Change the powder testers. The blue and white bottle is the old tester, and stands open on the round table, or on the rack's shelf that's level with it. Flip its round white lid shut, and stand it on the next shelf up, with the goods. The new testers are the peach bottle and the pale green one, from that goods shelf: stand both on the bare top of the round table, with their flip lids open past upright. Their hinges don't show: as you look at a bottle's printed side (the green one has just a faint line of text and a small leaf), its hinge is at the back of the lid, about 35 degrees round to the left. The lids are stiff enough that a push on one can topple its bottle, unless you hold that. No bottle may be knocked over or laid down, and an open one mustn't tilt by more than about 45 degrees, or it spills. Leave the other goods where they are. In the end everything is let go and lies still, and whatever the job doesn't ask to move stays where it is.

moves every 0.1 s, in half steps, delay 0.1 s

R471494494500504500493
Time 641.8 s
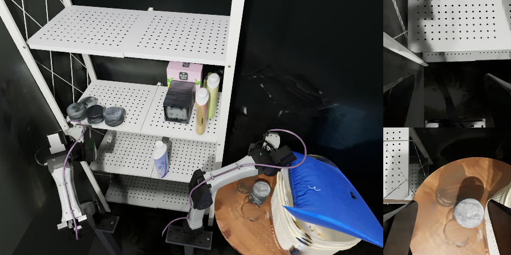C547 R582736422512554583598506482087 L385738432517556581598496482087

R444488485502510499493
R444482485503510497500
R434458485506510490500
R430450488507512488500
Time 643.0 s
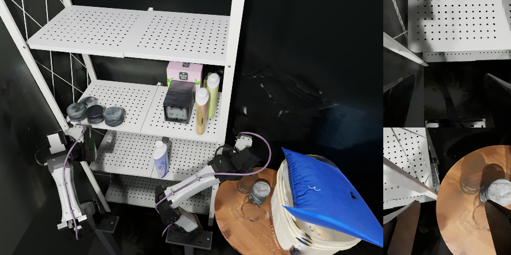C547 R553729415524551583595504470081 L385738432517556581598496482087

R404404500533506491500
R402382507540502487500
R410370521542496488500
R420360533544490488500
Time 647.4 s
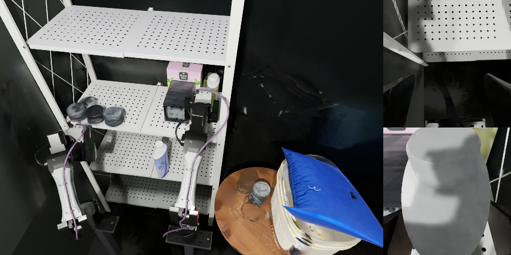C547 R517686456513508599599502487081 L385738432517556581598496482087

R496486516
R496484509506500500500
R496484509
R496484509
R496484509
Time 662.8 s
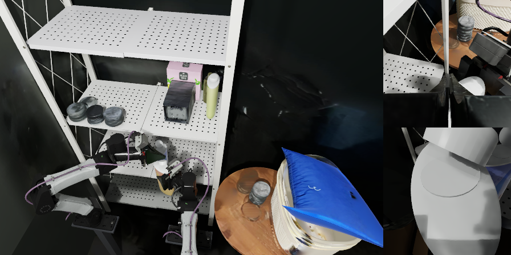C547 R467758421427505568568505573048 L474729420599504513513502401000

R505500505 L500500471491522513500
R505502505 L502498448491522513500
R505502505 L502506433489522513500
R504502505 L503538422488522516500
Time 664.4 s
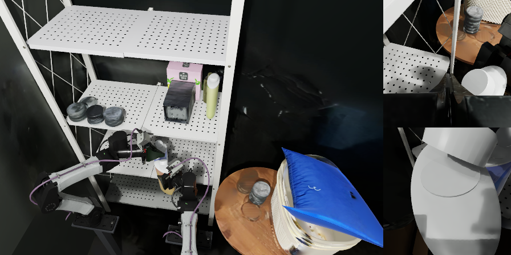C547 R468758422428505570570504572048 L473735428599509515515500401000

L504508478497526503500
L505510465497526503500
L504508463495524504500
L507494457495524504500
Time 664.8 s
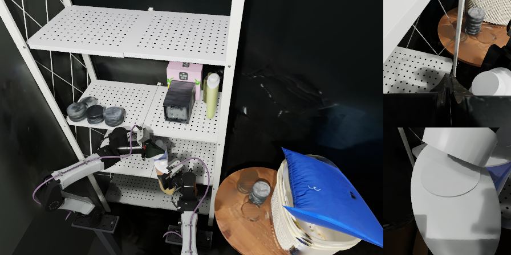C547 R468758422428505570570504572048 L473734430599508513513501401000

L505480453495522504500
L485484440493522506500
L463500427491522511500
L436522420487524514500
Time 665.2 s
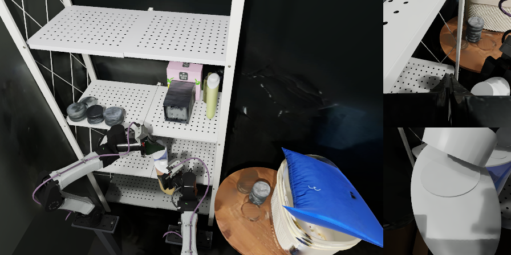C547 R468758422428505570570504572048 L472727429599504513513504401000

L427528419487526512500
L432544428485526513500
L448568432482530517500
L459580437480532518500
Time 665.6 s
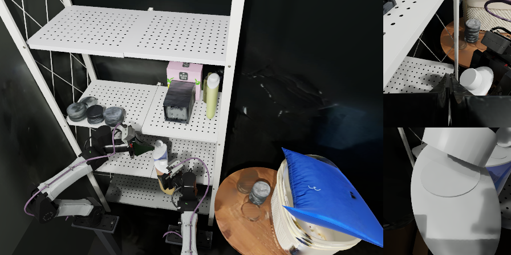C547 R468758422428505570570504572048 L461722424599501513513507401000

L465578441480532518500
L471570440480530516500
L475560439481530514500
L477558440480530512500
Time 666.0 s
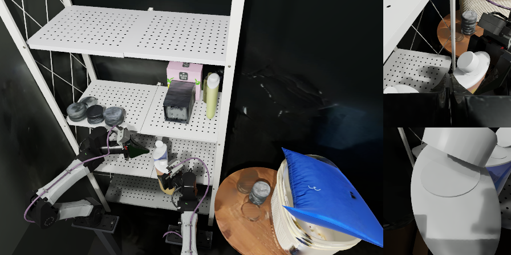C547 R468758422428505570570504572048 L456725423599504510509507401000

L478560444480528512500
L481560445480528512500
L481558445480528512500
L485554446480526512500
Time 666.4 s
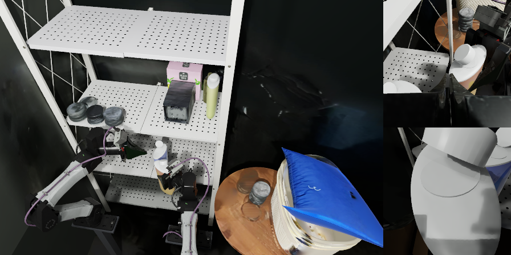C547 R468758422428505570570504572048 L453727423600505508507507401000

L489552447480524510500
L493550446480524510500
L494550450478522510500
L495548452480522510500
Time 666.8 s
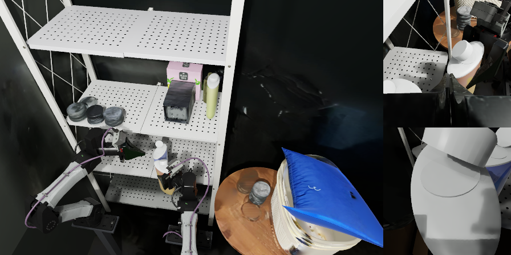C547 R468758422428505570570504572048 L452727422600505506506508400000

L495548454480522510500
L496542457482520509500
L499528465485516506500
L499516473489512505500
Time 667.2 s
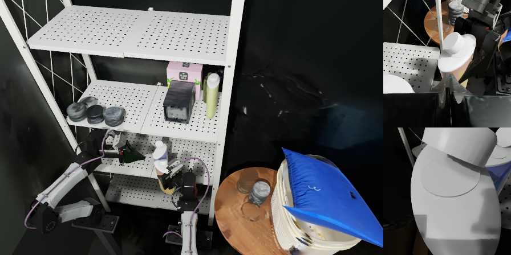C547 R468758422428505570570504572048 L452731419600508501501503400000

L500508484492508502500
L500504492496504501500
hold
hold
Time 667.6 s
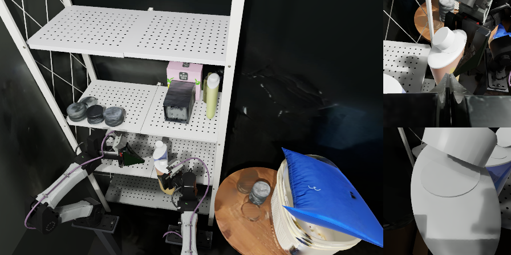C547 R468758422428505569570504572048 L452733416599509496497499400000

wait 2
L524500489499496498500
L548502478499494498500
L571502470499488496500
L578492482502480493500
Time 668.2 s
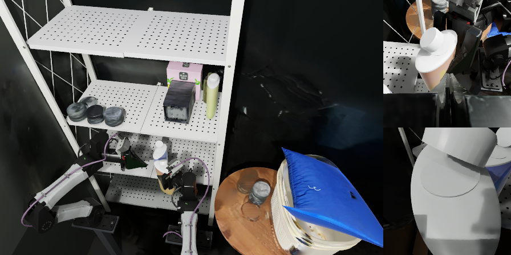C547 R467758422428505569570504572048 L456735410599511492492496400000

L568486500504474491500
L572490521504472491500
L582498533504472491500
L586504532502476491500
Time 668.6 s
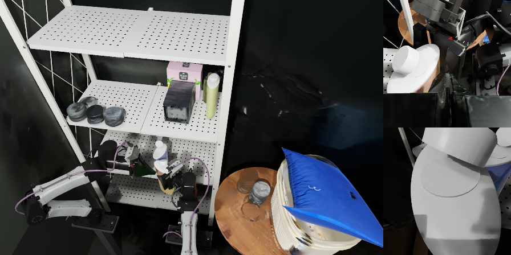C547 R467758422428505569570504572048 L466737403599511493493497400000

L562500537502478491500
L532486541503480487500
L516476535504486486500
R500496500 L511478532504490486500
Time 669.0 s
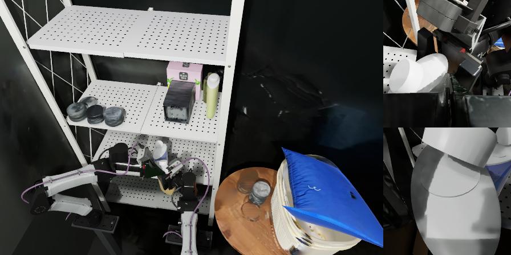C547 R468759422428505569570504572048 L474741406599513498499496400000

L510480537503492489500
L509480541503492489500
R500496500 L509476547504490491500
L509470554506488490500
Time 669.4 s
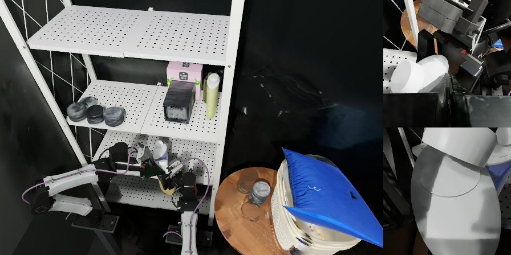C547 R468759422428505570570504571048 L474741406599512496496495400000

R500496500 L508464560506486490500
R498496499 L508456566507482490500
R497496497 L508452574507480490500
R497494497 L506448581509478489500
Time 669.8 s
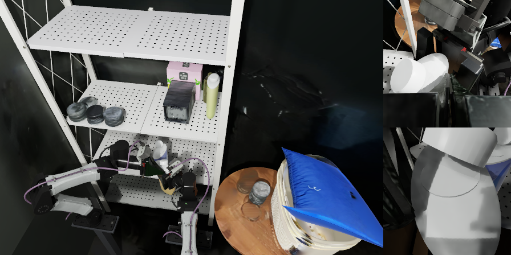C547 R468759422429505571571504570048 L474741407599512491492492401000

R496496495 L506448590511476489500
R495496495 L507450598515472487500
R494496493 L506456604517468487500
R495496495 L507462600518470489500
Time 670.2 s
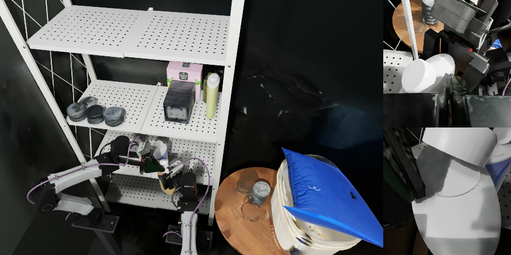C547 R468759422430505571571505570048 L474740410599513489490489401000

R495496497 L507464600518470489500
R495496497 L508464610518468489500
R495496495 L506464612520466488500
R495494495504496499490 L506462612521464488500
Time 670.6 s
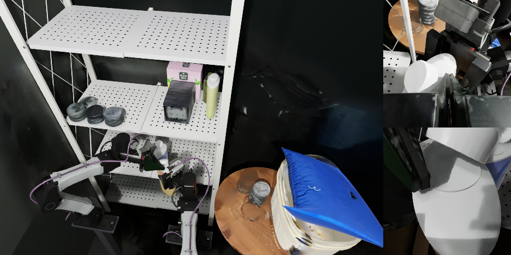C547 R469759423430506571571506570048 L473740411598512484486487402000

R494492493504494499490 L507458606523462487500
R492492492504494499490 L510456603523460487500
R492492492504494499490 L510440595523458487500
R492492492504494499490 L510424589523458487500
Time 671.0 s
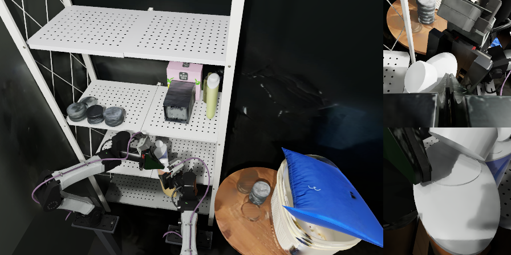C547 R469760423431506572572506569047 L473740413598512483485486402000

R492492492504492499490 L490418575525458487500
R497494497 L467430545520468490500
R503494503 L439458513513482496500
R508496508504508499490 L427468500512488497500
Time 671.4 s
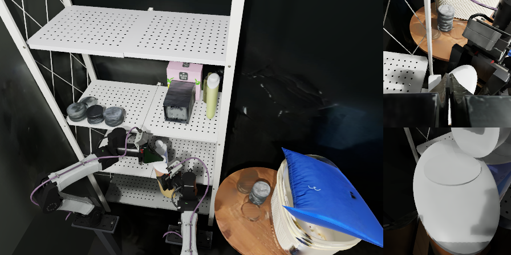C547 R466759420426506567567506574047 L471732419600509497497494400000

R511496511502510499490 L436484493508494498500
R511498511502510499490 L449508487502502501500
R510498512500508500490 L459522489499506504500
R509498510500508500490 L465524493499508504500
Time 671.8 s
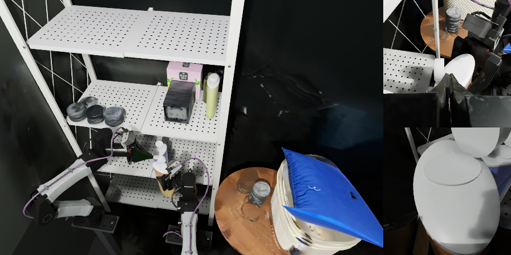C547 R466758420426505567567504574047 L459729418600508501502498400000

R507498509 L471516492501508504500
R505498505 L476510490502508501500
R503498503 L479508491502506501500
L479508493
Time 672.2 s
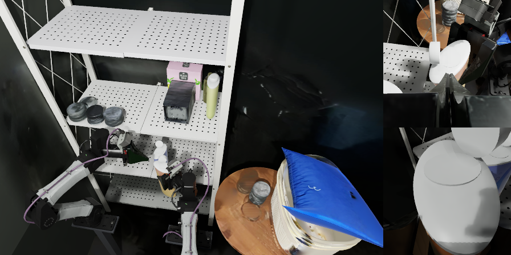C547 R467758421428505569569504572047 L455731417600509498498498400000

L482508495
L482508495502504501500
L484506496
L489504499
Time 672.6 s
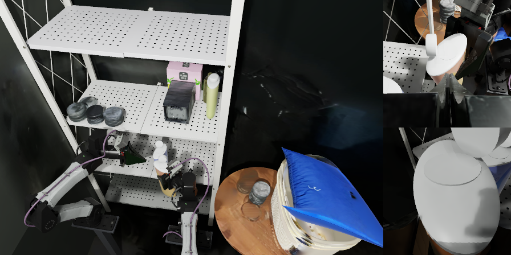C547 R467758421428505569569503572047 L453732416600509497497498400000

L496502499
hold
hold
hold
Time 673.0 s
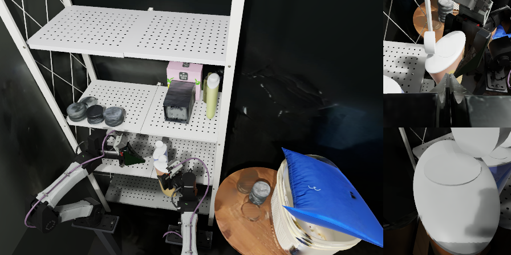C547 R467758421428505569569504572047 L452733416599510496496498400000

hold
hold
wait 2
L522498498499494498500
L544496494501488496500
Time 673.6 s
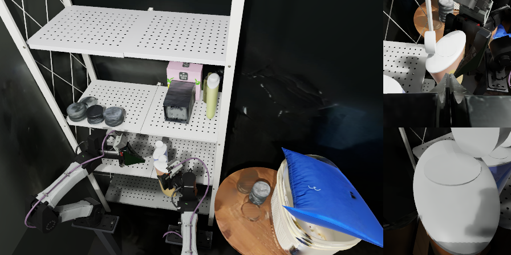C547 R467758421428505569569504572047 L452733416599510496496499400000

L571494495500480494500
L585484505504472491500
L565476523503470489500
L570480541503470489500
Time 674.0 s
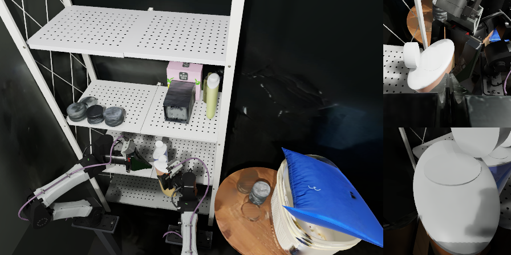C547 R467758421428505569569504572047 L461734410599510496496499400000

L578486549501474489500
L577488539502480491500
L554478537503484489500
L527458538506486484500
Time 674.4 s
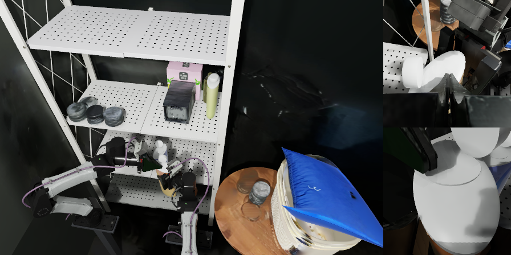C547 R467758421428505569570504572047 L471739413599513503503497400000

R498496499 L516454541506488484500
R498496499 L517456545504492486500
R499498498 L515456552504492486500
L514456550506496486500
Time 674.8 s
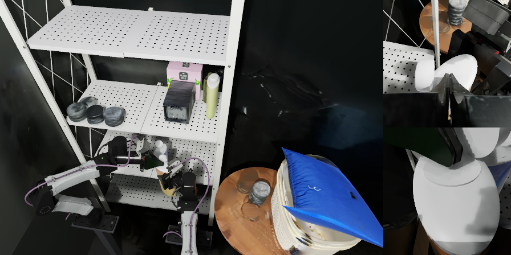C547 R468758422428505570570504571047 L472739418599513507508497400000

L514456542506500486500
L514458542506500486500
R497498497 L513460548508496485500
R496498495 L513462554511492487500
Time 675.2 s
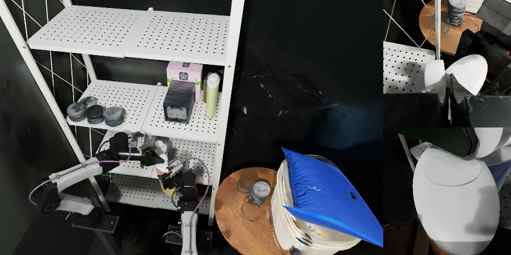C547 R468758422429505571571504571047 L472739421599513503504495400000

R496498495 L512464559511488487500
R494498493 L511468563511486489500
R494500493500494500490 L509468562511482489500
R492500492500494500490 L508466560513480488500
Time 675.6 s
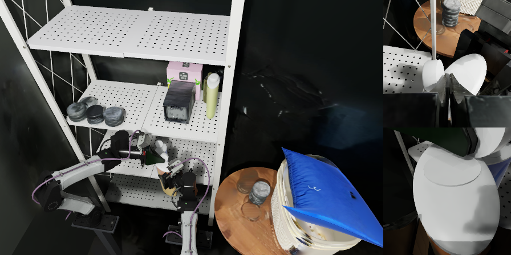C547 R469758423430505572572504570047 L473739421599511498499493400000

R492500492500494500490 L508462552513478488500
R492500492500494500490 L509456545514478490500
R492502494500494500490 L508444535514478490500
R492502494500494500490 L507432525514478490500
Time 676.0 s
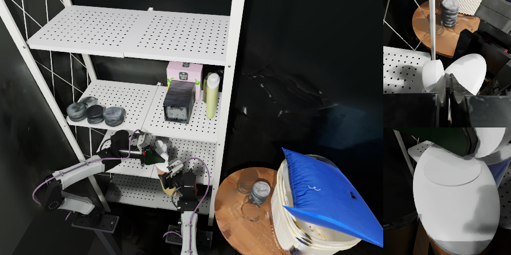C547 R469758423430505572572504570047 L473739421599511497498493400000

R494502493 L485426514513478488500
R495500495 L462424504513478488500
R502502501 L437440499512484490500
R511504511500510500490 L430464495507494496500
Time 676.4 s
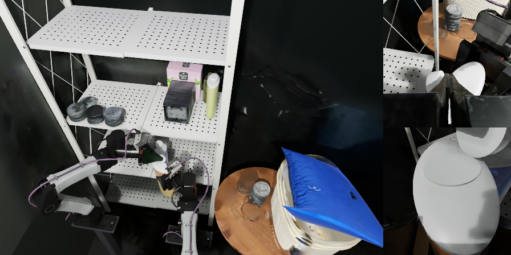C547 R465758420424505565565504576047 L468731420600507504504498400000

R517504516500514500490 L438490492
R517504516500514500490 L451514487497508505500
R514504515500512500490 L462524484495514505500
R511504511500510500490 L468522484497514505500
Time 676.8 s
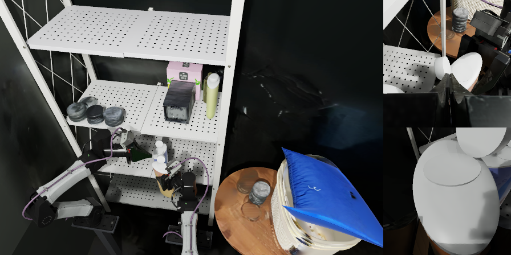C547 R466758420425505566566504575047 L459729420600507506506500400000

R508504508498506501490 L475516484499514504500
R505504505 L479512483501514502500
R503504503 L482508486501512502500
L484508488501510502500
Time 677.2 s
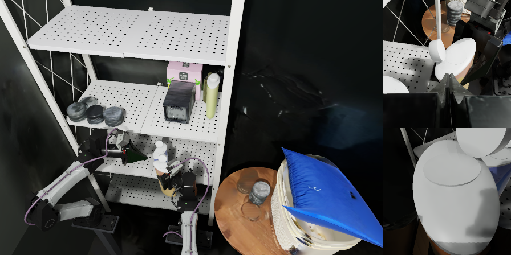C547 R467758421427505569569504572047 L454731419600508502502499400000

L484508488501510502500
L484508488501508502500
L487506491500508500500
R498504499 L493504491
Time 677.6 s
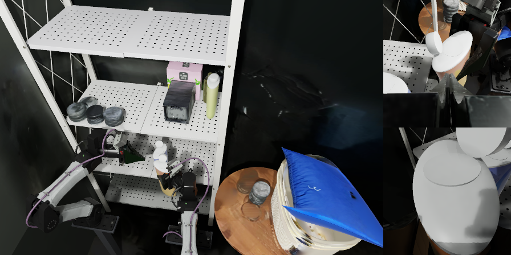C547 R467758421428504569569503572047 L451732418600509498498499400000

R499502498 L498504494
L501504496
L501504498
R498502499 L501504498
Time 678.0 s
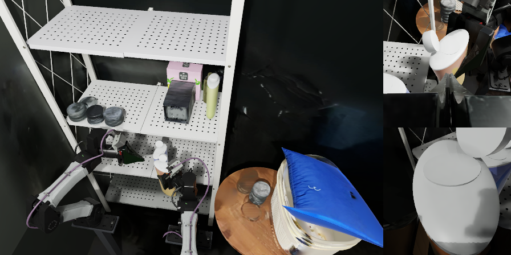C547 R468758422428504569569503572047 L451733418600509496496499400000

R497502497
R497502497
R498502499
R498504499
R498504499
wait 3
R509502502500510500490
R520500505502520501490
R534502509501534502490
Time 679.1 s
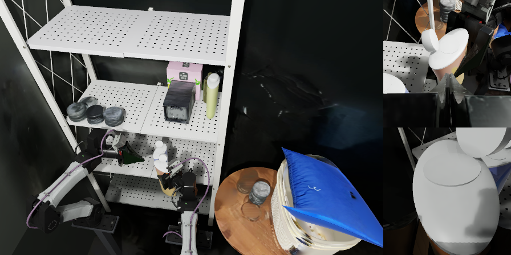C547 R468757422429503570570503571047 L451733418600509496496499400000

R546508514499546502490
R553518520493554504490
R561524525491560505490
R570528528489564505490
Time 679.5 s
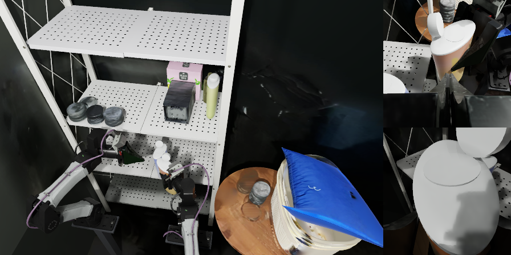C547 R473753422443496582582499557047 L451733418600509496496499400000

R576526528491568505490
R584520524495570504490
R586514519497572505490
R594512511499574502490
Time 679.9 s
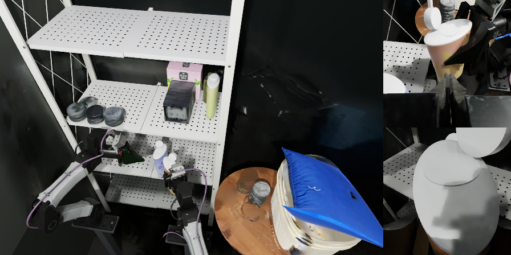C547 R480755424465496594594501535047 L451733418600509496496499400000

R599510506499574502490
R603510496498576501490
R606512491498574499490
R605514483497574497490
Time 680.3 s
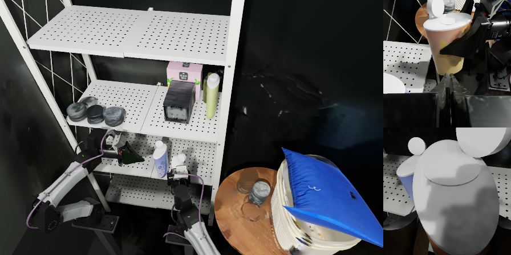C547 R490754423493494600600505508047 L451733418600509496496499400000

R608514478496574495490
R605512475495574495490
R602508471496570495490
R600506470497570497490
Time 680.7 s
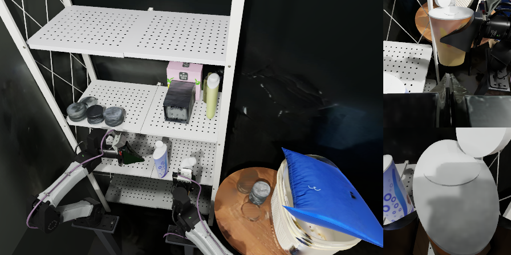C547 R501756421520495598598504480047 L451733418600509496496499400000

R593508468496568495490
R586510468494564493490
R582514467492562492490
R580514467490560493490
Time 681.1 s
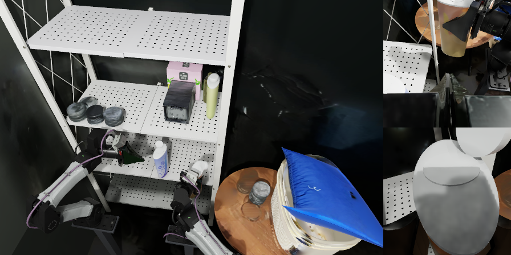C547 R514755416549493587587508451047 L451733418600509496496499400000

R578516468488560493490
R578518468487556491490
R578520468485554492490
R580524465485550492490
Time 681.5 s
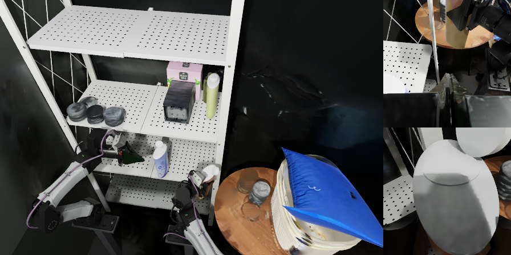C547 R528755410575494566566510426047 L451733418600509496496499400000

R578524468483544492490
R555524481484528494490
R551528490482520497490
R553532496481516497490
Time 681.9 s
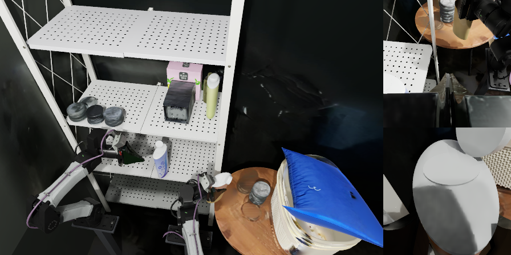C547 R541755400591493540541511409047 L451733418600509496496499400000

R557536495479516498490
R560538492479516500490
R563538495482516501490
R560536498484514502490
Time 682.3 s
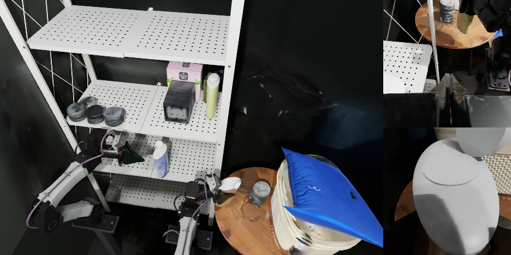C547 R553757394597493521522506403047 L451733418600509496496499400000

R565530494490518503490
R568518491498518501490
R564510490504518499490
R568504483506522498490
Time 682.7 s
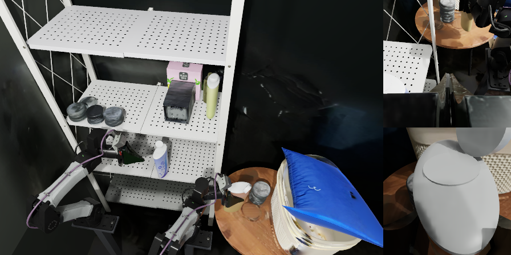C547 R564763389600498505505498400047 L451733418600509496496499400000

R570496483509524495490
R568488483510524493490
R568492485512522490490
R562490491515516486490
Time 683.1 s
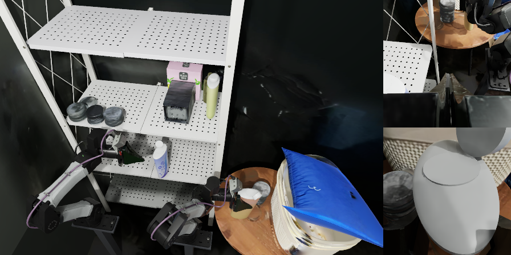C547 R574770384600502491491493401047 L451733418600509496496499400000

R559490494517514485490
R549490497515510486490
R536478502513506486490
R524482506513502486490
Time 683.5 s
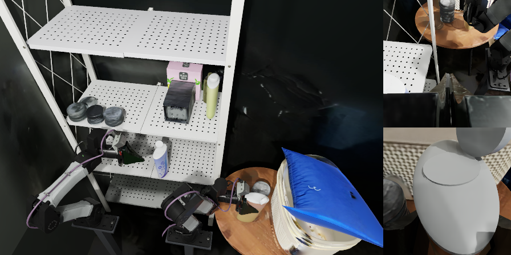C547 R580774382599501484484495401047 L451733418600509496496499400000

R515492508509500489490
R512504507506500492490
R509510504505500495490
R505512503
